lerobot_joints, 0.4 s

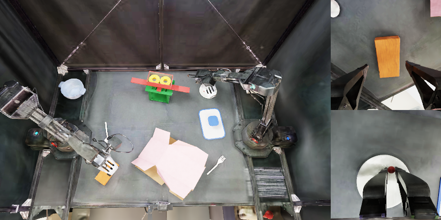R joints -41 18 22 -25 71 137, 273 -283 19, 10 -49 -86, -97 -24 2, 11. L joints -33 -10 43 1 59 -89, -142 259 73, 1 1 -100, -58 -81 -1, 69. Camera -308 4 1033, 42 -2 -91, -2 -100 1
{"right_j1.pos": -41.1, "right_j2.pos": 18.5, "right_j3.pos": 21.7, "right_j4.pos": -25.2, "right_j5.pos": 71.1, "right_j6.pos": 137.1, "right_grip.pos": 15, "left_j1.pos": -33.3, "left_j2.pos": -10.1, "left_j3.pos": 43.2, "left_j4.pos": 0.8, "left_j5.pos": 58.7, "left_j6.pos": -89.4, "left_grip.pos": 94}

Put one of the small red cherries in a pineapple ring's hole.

{"right_j1.pos": -37.7, "right_j2.pos": 10.1, "right_j3.pos": 16.1, "right_j4.pos": -23.5, "right_j5.pos": 78.8, "right_j6.pos": 123.4, "right_grip.pos": 0, "left_j1.pos": -33.3, "left_j2.pos": -10.1, "left_j3.pos": 43.2, "left_j4.pos": 0.8, "left_j5.pos": 58.7, "left_j6.pos": -89.4, "left_grip.pos": 95}
